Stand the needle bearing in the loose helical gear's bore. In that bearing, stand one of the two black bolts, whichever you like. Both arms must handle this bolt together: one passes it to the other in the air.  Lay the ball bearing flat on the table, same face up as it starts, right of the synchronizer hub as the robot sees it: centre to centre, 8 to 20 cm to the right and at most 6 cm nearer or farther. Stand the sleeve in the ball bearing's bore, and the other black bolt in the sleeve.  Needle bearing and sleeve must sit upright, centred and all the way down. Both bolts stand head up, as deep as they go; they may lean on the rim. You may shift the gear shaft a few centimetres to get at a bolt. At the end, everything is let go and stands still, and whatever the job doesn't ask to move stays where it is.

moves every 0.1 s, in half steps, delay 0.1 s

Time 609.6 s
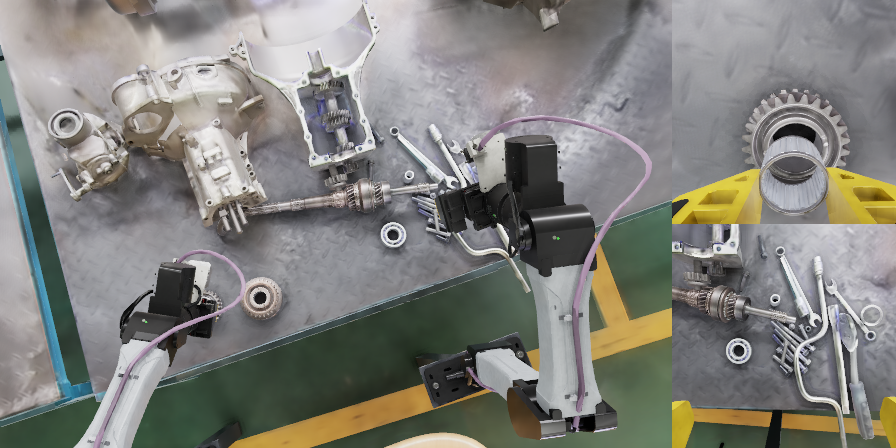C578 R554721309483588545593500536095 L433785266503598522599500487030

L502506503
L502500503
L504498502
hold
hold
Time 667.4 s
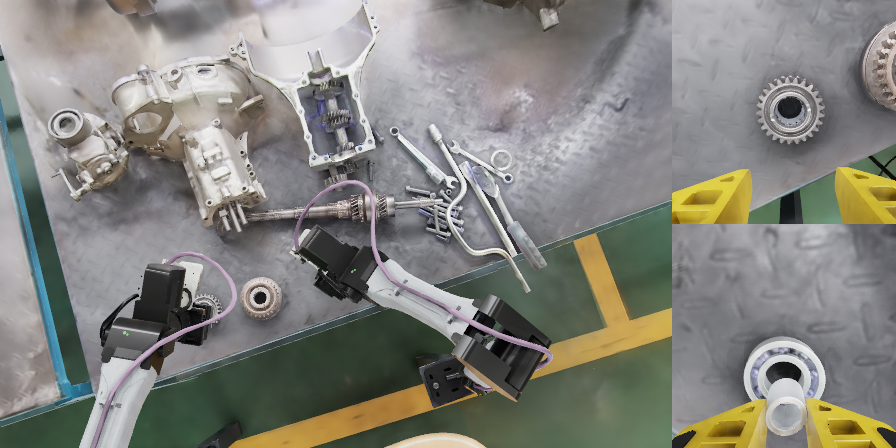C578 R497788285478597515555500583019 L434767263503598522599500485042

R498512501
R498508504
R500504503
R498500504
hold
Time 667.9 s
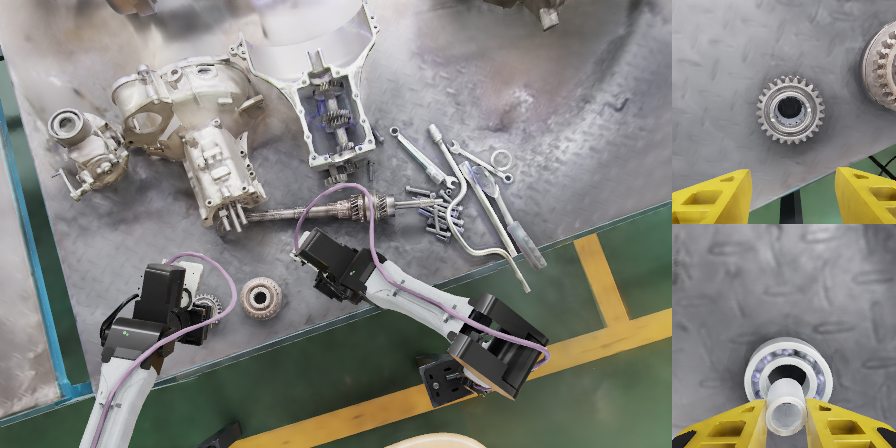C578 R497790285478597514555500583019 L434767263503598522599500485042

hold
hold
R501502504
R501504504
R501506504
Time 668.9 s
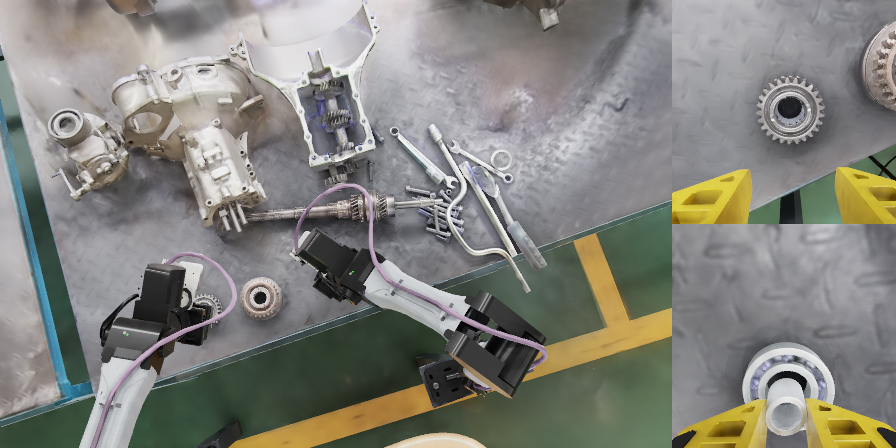C578 R497791285478596515556500583019 L434767263503598522599500485042

R502512503
R502508503
R501502504
R502500503
R502502503
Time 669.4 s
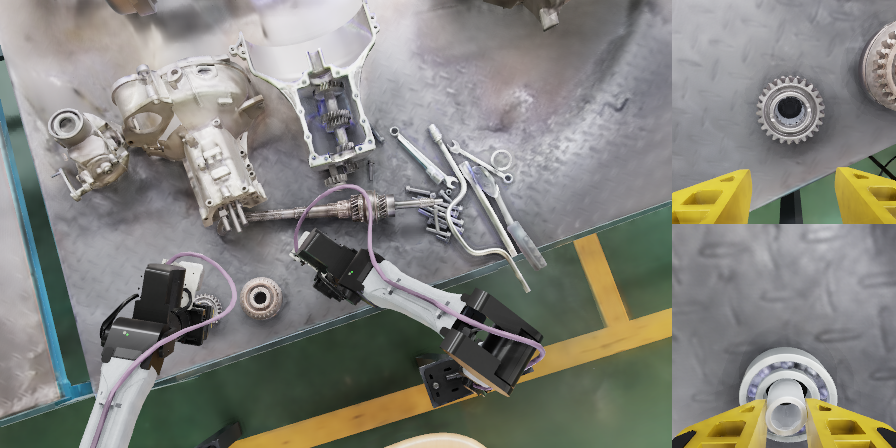C578 R497793285478596515556500583019 L434767263503598522599500485042

hold
hold
R502500499500500500514
R502500499500500500511
R500500500500500500508
hold
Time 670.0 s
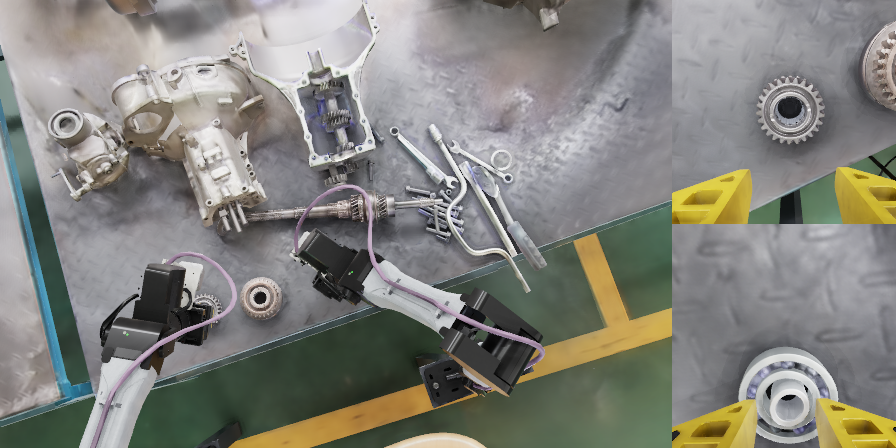C578 R497793285478596515556500583029 L434767263503598522599500485042

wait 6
R500474500
R500450500
R509420518500506507500
R512394539504512515500
R523402560507516520500
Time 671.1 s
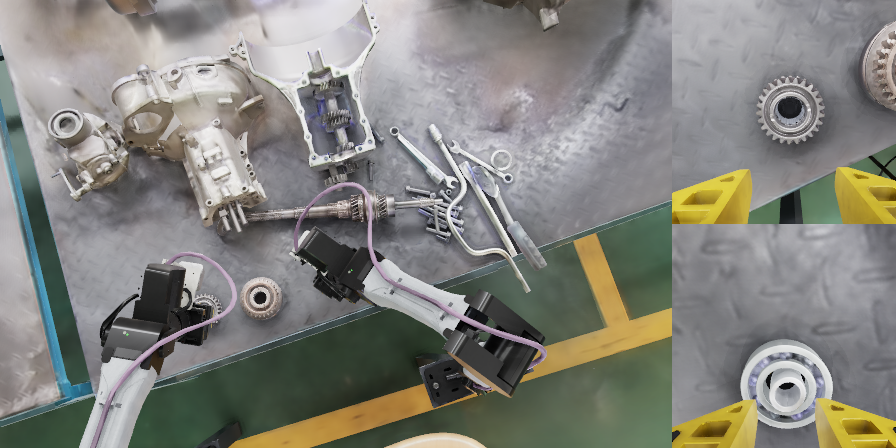C578 R498787287478596515558501581029 L434767263503598522599500485042

R533424570504514519500
R537450570502512516500
R537462570501508514491
R529460573503506518491
R523458575503504520495
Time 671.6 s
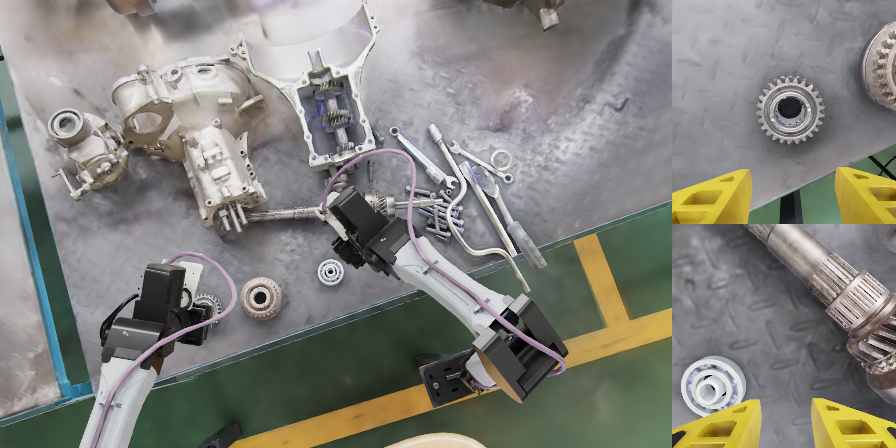C578 R507779302472594521569505572021 L434767263503598522599500485042

R523460578502504519500
R520464580500504520500
R521470579498504517500
R525474574495504516500
R527474572494504515500
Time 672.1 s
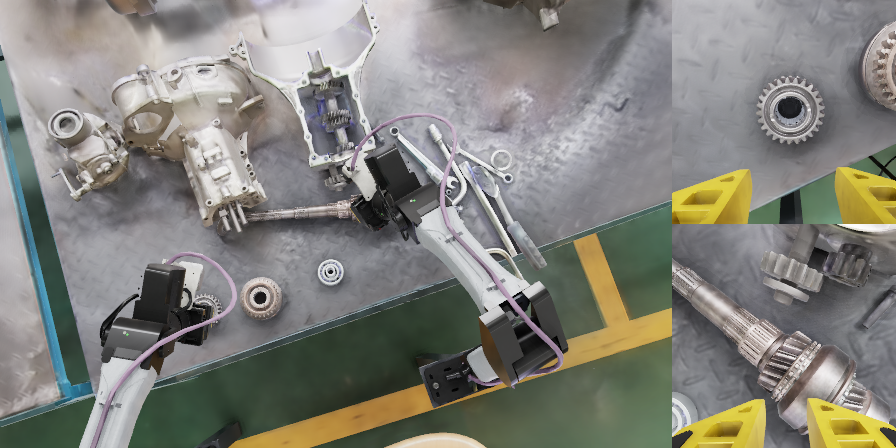C578 R514774320464590524575513564021 L434767263503598522599500485042

R527474572492504513500
R525474571490504513500
R527476570487504512500
R529476566486504511500
R531478564483506510500
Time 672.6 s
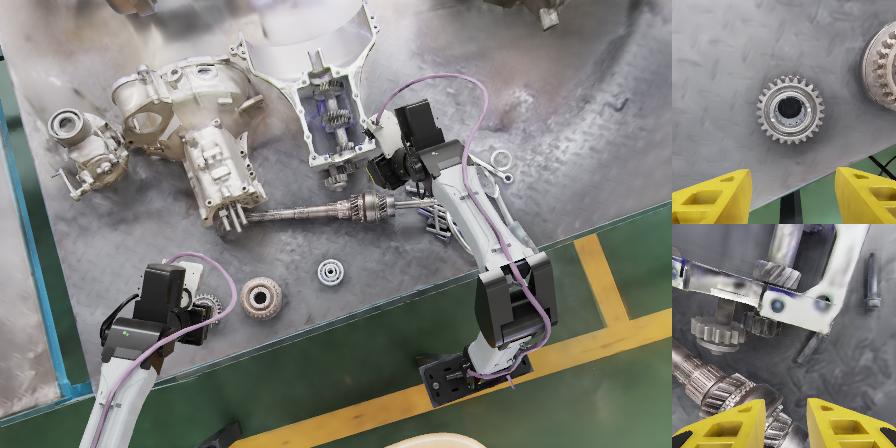C578 R521771336461589524579519558021 L434767263503598522599500485042

R531478562480506510500
R531480559479506508500
R530488557476508508500
R529496556473508508500
R527504552472508506500
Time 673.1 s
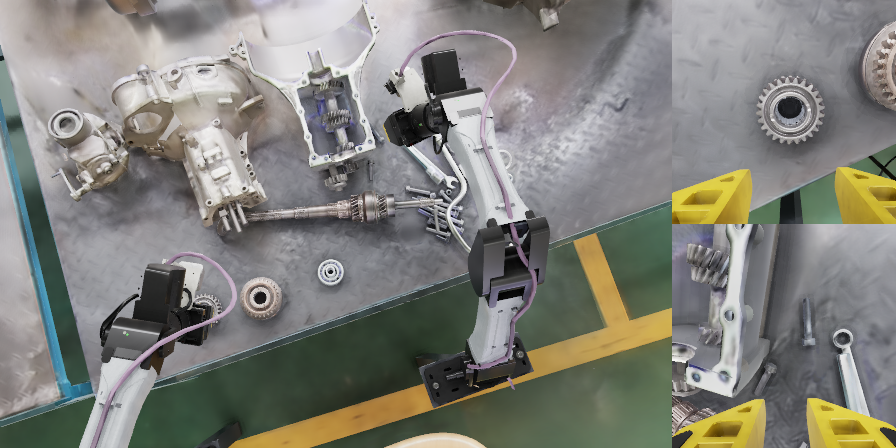C578 R529767354459589521583527549021 L434767263503598522599500485042

R507534532469510506500
R489558508465510504500
R477572492464512505500
R477552490472508503500
R472540486478508504500
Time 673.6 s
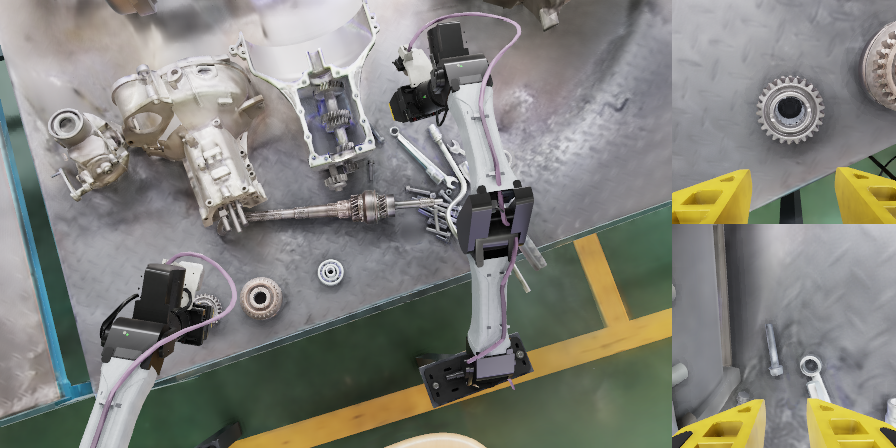C578 R531778364460591510587534536021 L434767263503598522599500485042

R470528487484506505500
R471524492486506505500
R472528493488506504500
R475528494488504504500
R478522494490504503500
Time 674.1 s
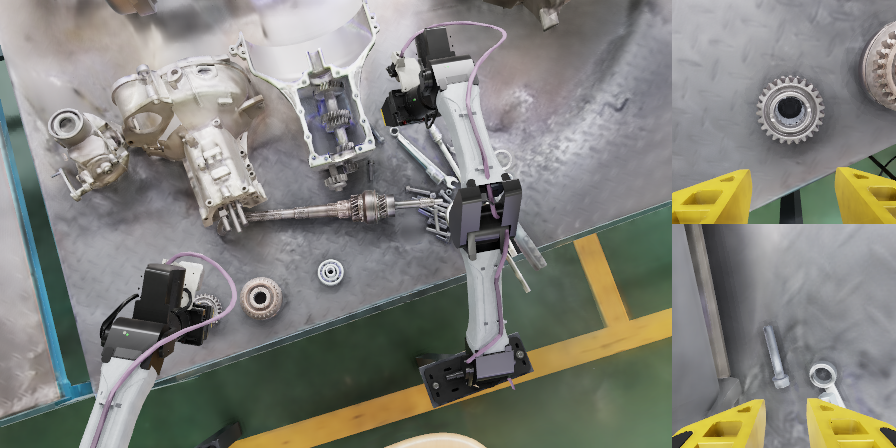C578 R528783363461592505589536529021 L434767263503598522599500485042

R479518496492502503500
R481516494492502503500
R481516494492502503500
R480518497492502503500
R483514498495502504500
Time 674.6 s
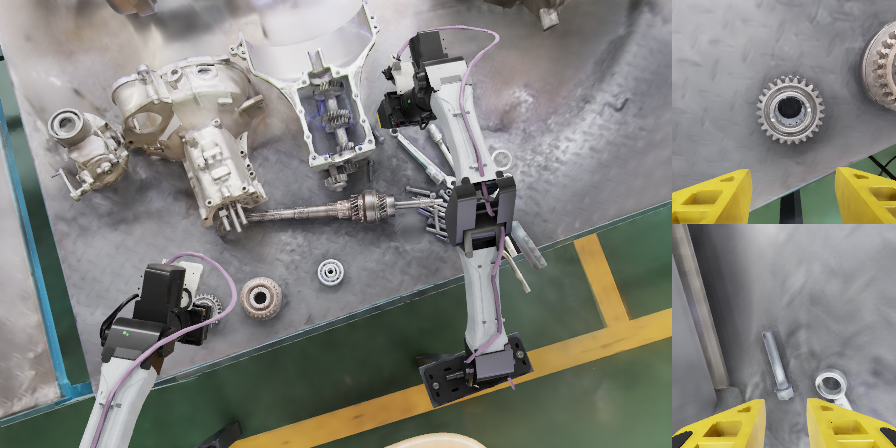C578 R526786363461592504589537526021 L434767263503598522599500485042

R485506496
R488502494
R490502493
R490502493
R490500493
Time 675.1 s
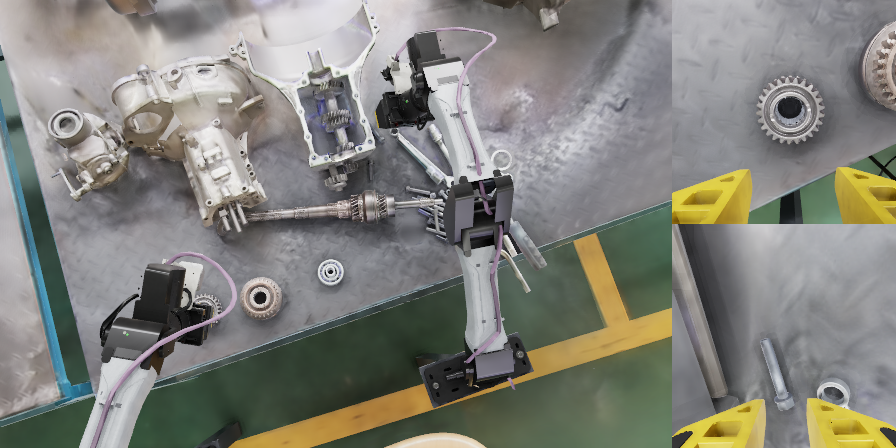C578 R526788363461592503590537524021 L434767263503598522599500485042

R490498493
R492498493
R496498495
R499500496
hold
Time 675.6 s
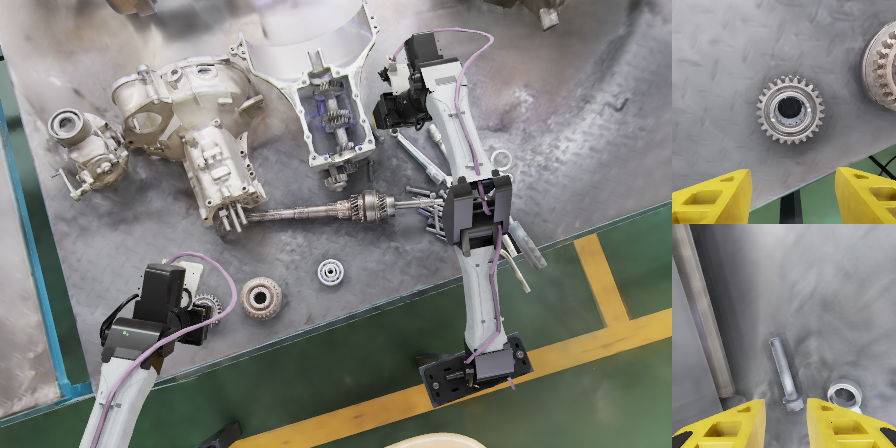C578 R524787363459591503589539525021 L434767263503598522599500485042

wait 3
R494514495
R487526492
R485522494
R482510506
R482500519511500502500
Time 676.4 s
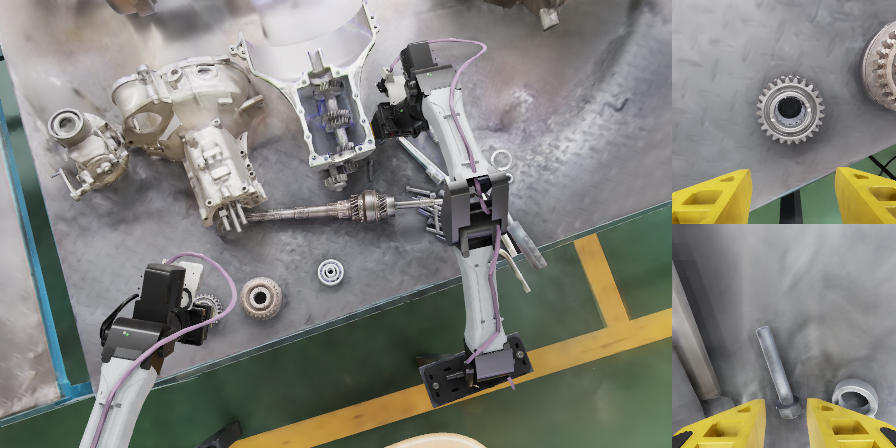C578 R523794359460592497589539523021 L434767263503598522599500485042

R484498522511500502500
R490494520511500502500
R490500517508500501500
R489506516507500500500
R490508513
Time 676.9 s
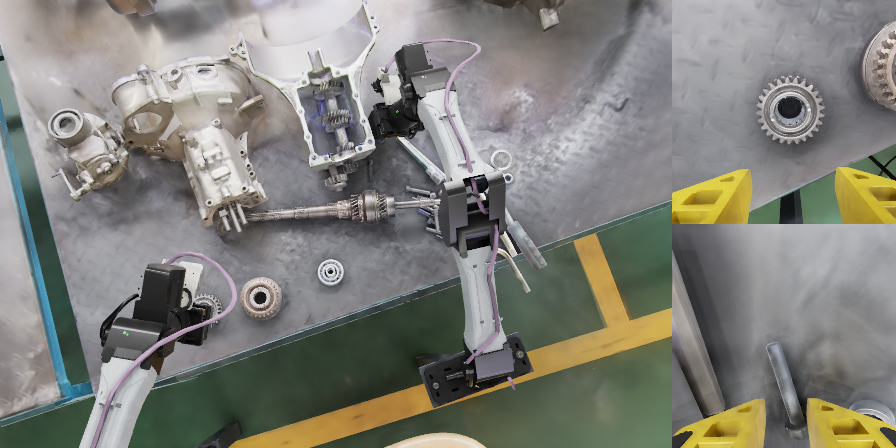C578 R521795360460591499589539524021 L434767263503598522599500485042

R488512511
R491516512
R496518511
R497520510
R499520508
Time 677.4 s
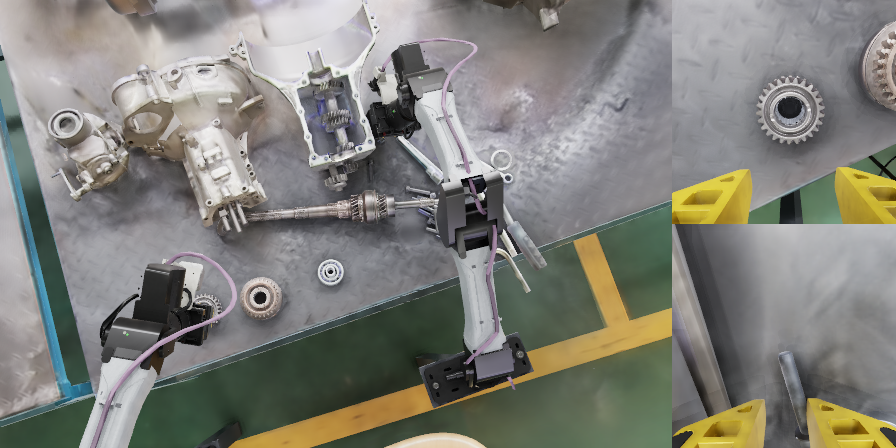C578 R520795360459591500588539525021 L434767263503598522599500485042

R499520506
R499520506
R499520506
R499516506
R499516506
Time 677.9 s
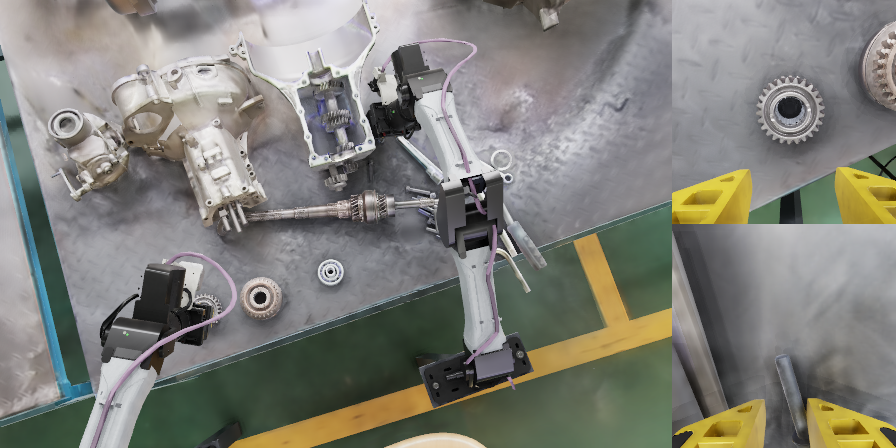C578 R520795361459591501588539525021 L434767263503598522599500485042

R499514506
R501510504
R502506503
R502506503
R502506503
R502506503
R502506503
R502506503
R502506503
R502506503
R500506503
R500506503
R500506503
R501506502500500500495
R503508500500500500495
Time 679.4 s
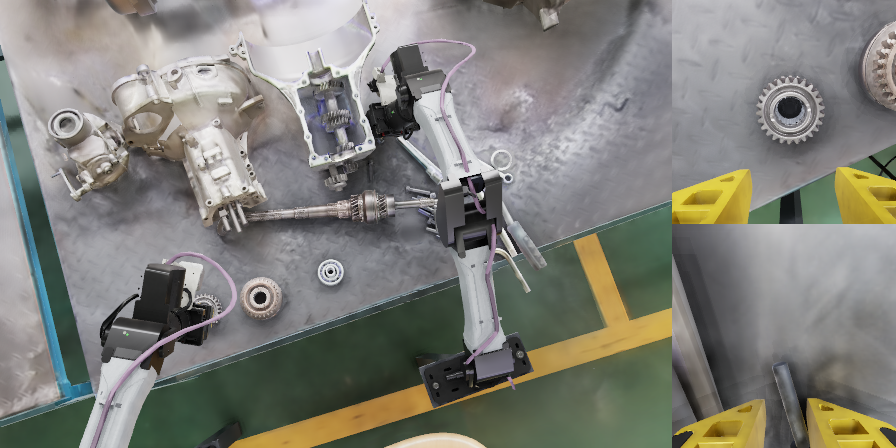C578 R519797361459591501589539525020 L434767263503598522599500485042

R503508500500500500493
R503508498498500501495
R504506495497500502495
R506506491
R506506488494500502495
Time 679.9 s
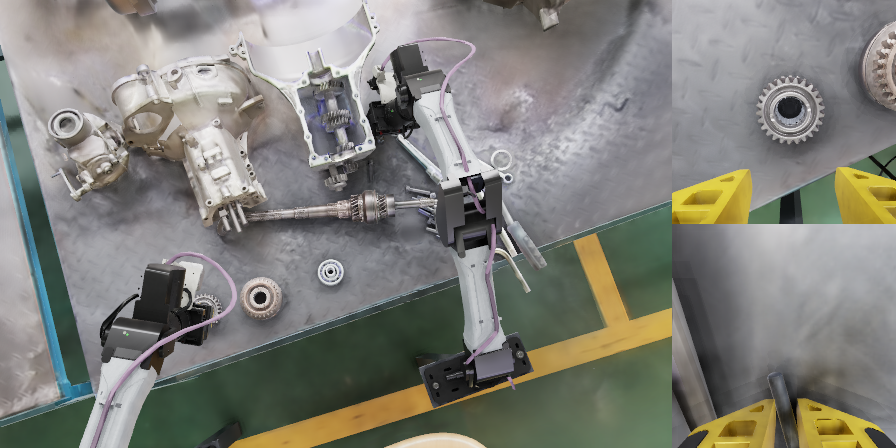C578 R519797363460591504589538526010 L434767263503598522599500485042

R506506485493500500495
R508508481492500499495
R508508481492500499495
R508508481492500499495
R508508481490500497495
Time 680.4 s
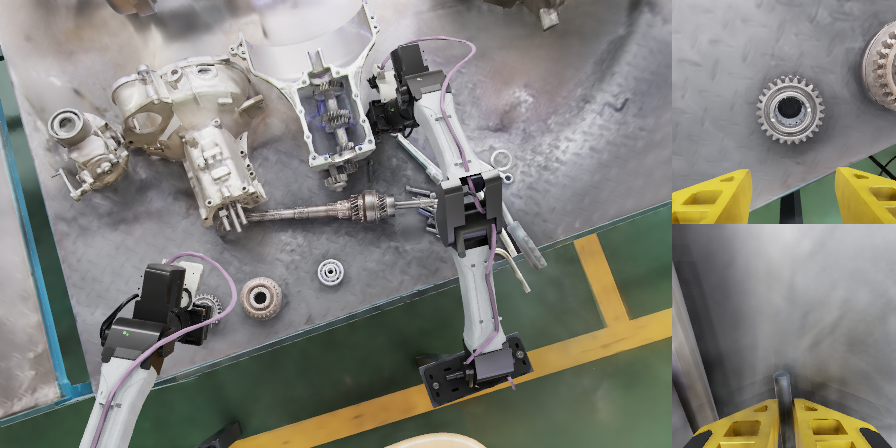C578 R519797364458591505588540526007 L434767263503598522599500485042

R508506481490500497506
R508506481492500496500
R508506484493500498500
R508506484493500498500
R508506484493500498500
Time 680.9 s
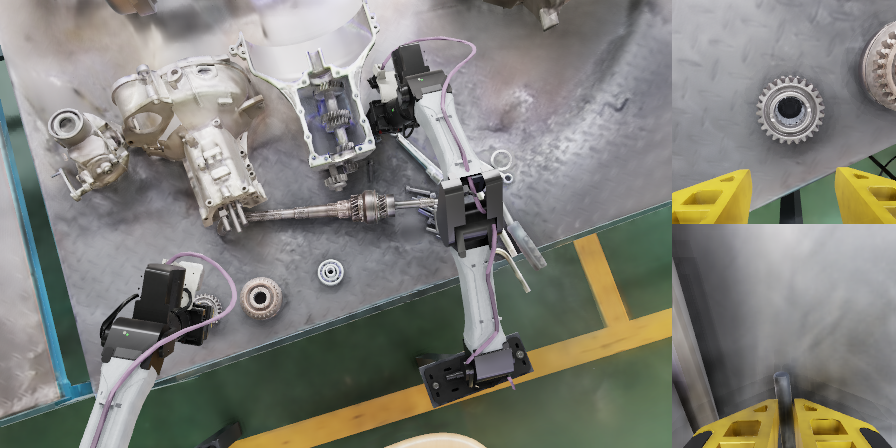C578 R519797364457590505588540526007 L434767263503598522599500485042

R508506484492500496500
R508506484492500496500
R508506484494500495500
R508506484494500495500
R508506484494500495500
R508506484492500496500
R508506484492500496500
R508506484492500496500
R508498484495500496500 L523494508514506502495
R508492484498500497500 L546488515528510504495
R508480484502500499500 L570482523543512508493
R506470485504500499500 L574472532552512509493
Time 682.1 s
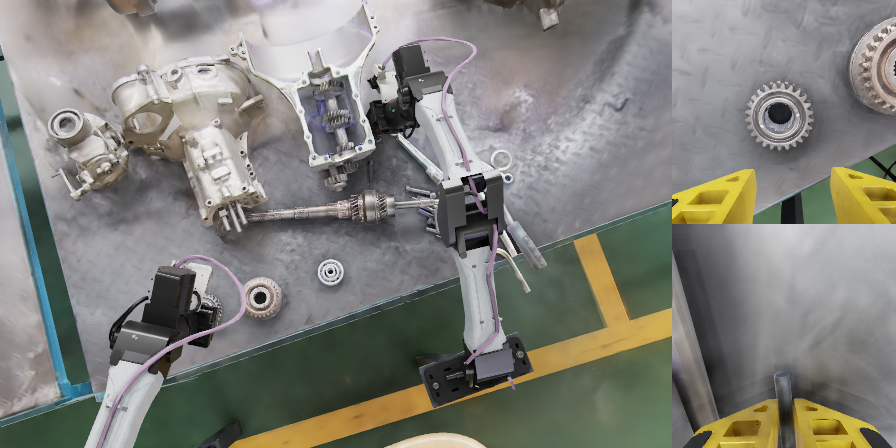C578 R519797363457590506587540527007 L439768263503596526598502480036

R506456488507500502500 L570466543559508509493
R505442494511500502500 L567466550560506507500
R507420490511500502500 L568464551563504508500
R509398486510500503500 L569460553565504507500
R510370483506502505500 L564456552561502505500
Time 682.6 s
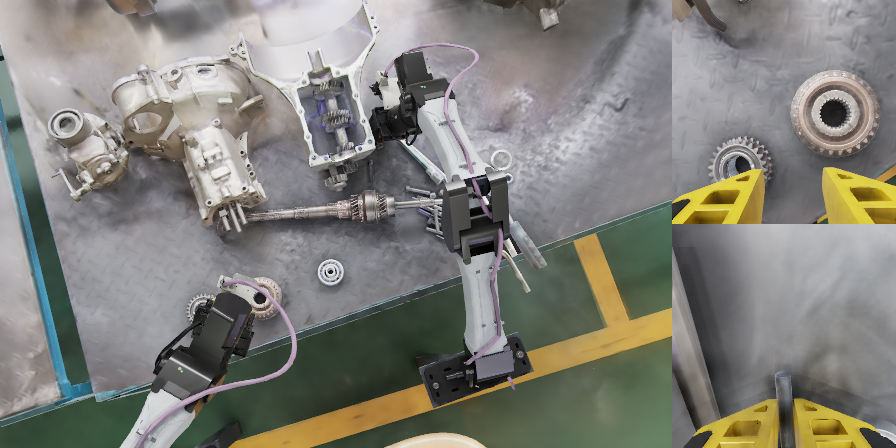C578 R521797359458591505588539526007 L455766266503585552594516469029

R507346482503506508500 L555454551558502501500
R500352493507504510500 L532458543544496499500
R499348498510506510500 L528464537538498501500
R501342492507508512500 L531468534537500502500
R500358493507508512500 L526480525530500503500
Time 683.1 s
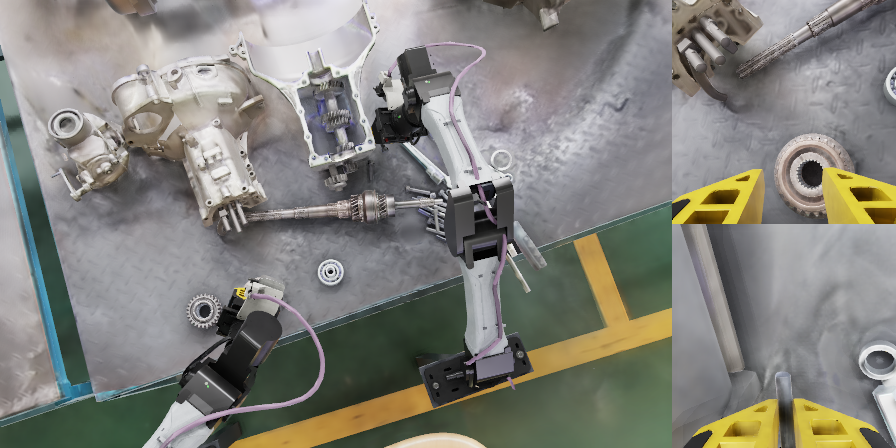C578 R522788354461592499589539522007 L465761271504569572592525470029

R502346489504508512500 L532484526531502504500
R501336482502510513500 L536482528534502505500
R498354484505508514500 L528482524528502504500
R497386482505506514500 L519482518522500503500
R488396461497508512500 L521478524527500502500
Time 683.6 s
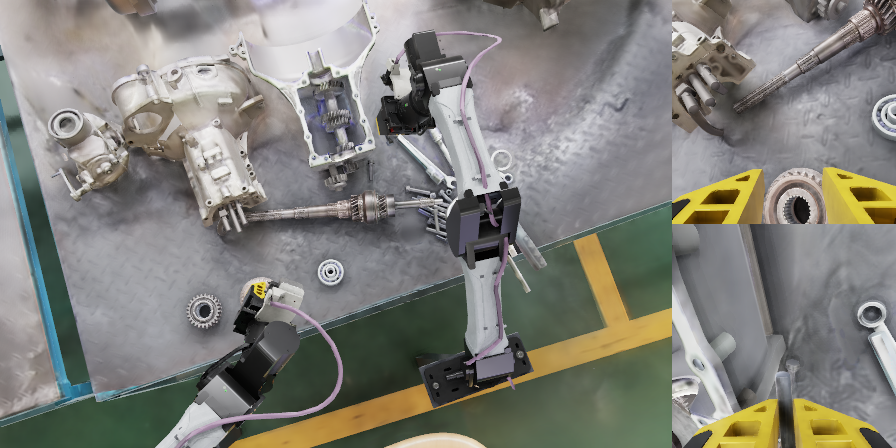C578 R524774353461592497590539518007 L472760274506559580590532470029

R476380448495510514500 L534480529532504503500
R468362437496512515500 L547484530536506505500
R471364454505510516500 L535484524531504504500
R452376446505508516500 L526480535534504502500
R439404435500508517500 L519478546537504502500
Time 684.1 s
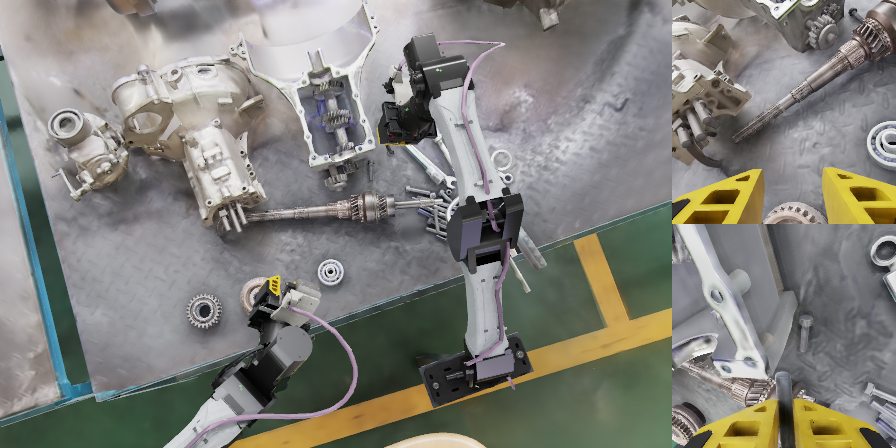C578 R523768345461592490592539509007 L478760277508548587587539471029

R429426421494510515500 L521484552540506503500
R439430441498510517500 L518484541534504502500
R435428453503512518500 L507476530526500498500
R435428456504514519500 L498466521521498494500
R431432444502516519500 L494472515515496494500
